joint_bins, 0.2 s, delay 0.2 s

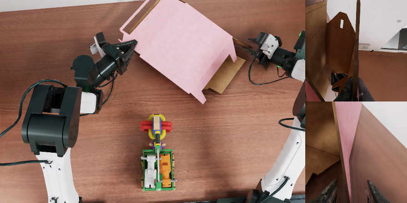R joints -26 139 82 9 -62 -67, 523 -330 42, 66 66 -35, 75 -55 38, 29. L joints -9 129 57 72 40 -92, 499 61 137, 66 -75 0, 3 3 100, 2. Camera 38 20 909, 33 -1 -94, -7 -100 -1

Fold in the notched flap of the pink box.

127 128 128 128 128 128 0 128 128 128 128 128 128 0
